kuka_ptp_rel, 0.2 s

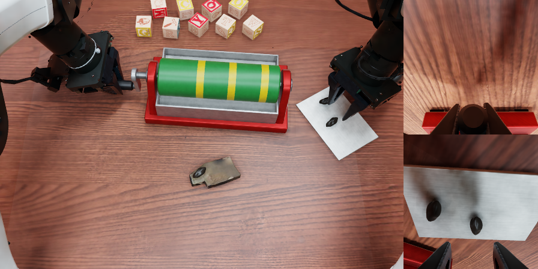R joints -3 123 91 -70 -14 49, 356 -238 51, -19 25 -95, -82 -58 1, 33. L joints -4 126 92 -55 22 -90, 411 154 39, -1 -38 -92, 100 -8 3, 18. Camera -2 2 715, 42 0 -91, 0 -100 0

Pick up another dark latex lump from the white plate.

R: PTP_REL {A1 0.11, A2 -0.07, A3 -1.91, A4 2.15, A5 -0.02, A6 0.11}
R: GRIP(33.4)
L: PTP_REL {A1 -0.16, A2 -0.03, A3 0.05, A4 -0.05, A5 -0.38, A6 -0.17}
L: GRIP(13.6)
